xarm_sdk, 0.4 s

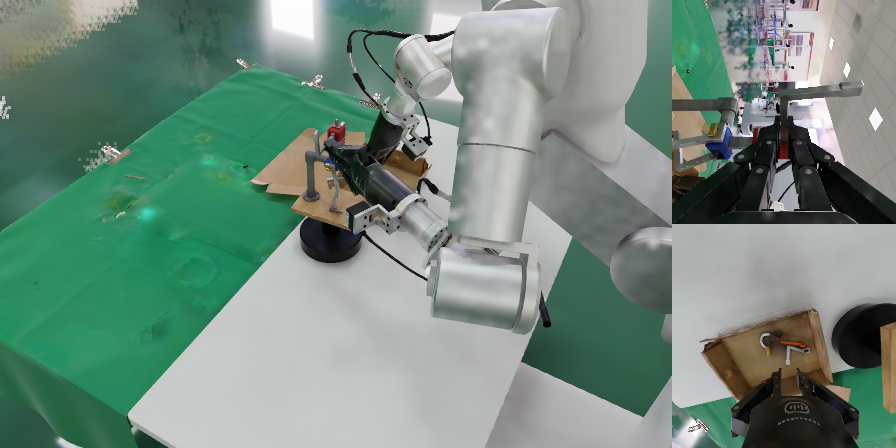R 379 -189 76, 33 -10 -94, 30 95 1, 30. L 347 47 318, 91 -41 2, -2 1 100, 7. Camera -159 901 1033, 37 -63 -68, -86 -50 0
right.set_servo_cartesian([379.5, -188.9, 75.9, 179.7, 20.1, 162.5])
right.set_gripper_position(214)
left.set_servo_cartesian([346.6, 46.6, 317.7, 88.8, -0.1, 66.1])
left.set_gripper_position(47)

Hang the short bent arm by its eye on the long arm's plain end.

right.set_servo_cartesian([378.3, -189.2, 70.6, 180.1, 19.9, 162.7])
right.set_gripper_position(203)
left.set_servo_cartesian([346.5, 46.8, 317.9, 88.7, -0.2, 66.0])
left.set_gripper_position(0)
